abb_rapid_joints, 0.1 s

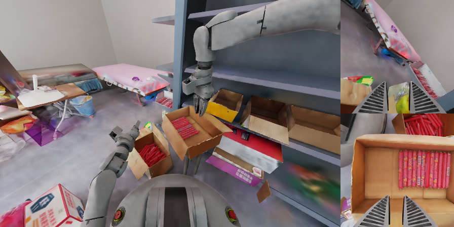R joints 78 -33 -121 -102 30 -33 78, 507 -136 655, 6 -9 -99, 91 42 2, 25. L joints 74 -5 -7 -127 -50 22 15, 583 253 503, 97 2 -23, 19 -65 74, 42. Base. Camera 39 24 986, 81 0 -58, 0 -100 0
T_ROB_R: MoveAbsJ [77.9,-32.8,-120.7,-101.6,30.1,-32.9,77.8], vmax, fine, tool0;
T_ROB_R: g_MoveTo 25.5;
T_ROB_L: MoveAbsJ [74.0,-5.0,-7.4,-126.7,-50.4,22.4,14.7], vmax, fine, tool0;
T_ROB_L: g_MoveTo 41.7;
Set_base [0.0,0.0,0.0];

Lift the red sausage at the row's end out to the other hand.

T_ROB_R: MoveAbsJ [77.5,-32.8,-120.8,-101.6,30.1,-32.9,77.0], vmax, fine, tool0;
T_ROB_R: g_MoveTo 24.9;
T_ROB_L: g_MoveTo 42.2;
